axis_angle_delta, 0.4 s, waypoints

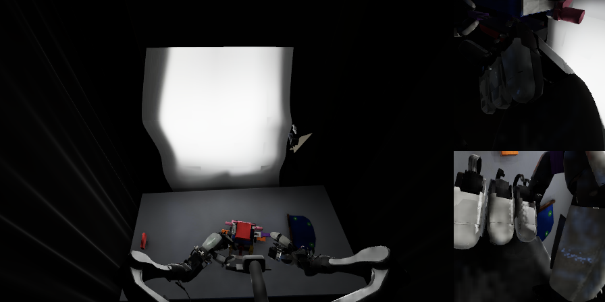R 389 -169 150, 92 38 6, -11 10 99, 11, tips 31 93 73, 33 55 78, 25 75 10, 40 75 -2, 55 74 -17. L 318 22 141, -36 -93 12, 93 -33 18, 24, tips 35 -99 69, 35 -48 71, 16 -73 11, 31 -72 -3, 44 -72 -18. Camera -56 55 1193, 70 -2 -71, -4 -100 -2

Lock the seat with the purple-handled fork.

right position: 0.2 1.2 -2.4; rotation: 0.60 0.63 -0.49 9.4; gripper: 0.0; thumb: 0.0 0.0 0.0; index: 0.0 0.0 0.0
left position: -0.1 0.0 0.1; rotation: -0.71 -0.63 -0.32 0.2; gripper: 3.1; thumb: 0.0 0.1 0.0; index: 0.0 -0.1 -0.1; ring: 0.0 0.0 0.0
